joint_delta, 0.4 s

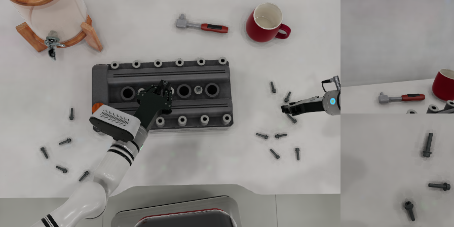R joints 35 62 -158 -65 -48 -39 -33, 328 -319 57, 17 35 -92, -28 91 30, 22. L joints -10 -109 147 88 59 -24 -100, 395 2 136, 77 -51 -37, -48 -86 19, 12. Camera 160 12 972, 20 -2 -98, -10 -99 0

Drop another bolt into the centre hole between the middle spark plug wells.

R514478435397388632523501 L482508517384934535114488
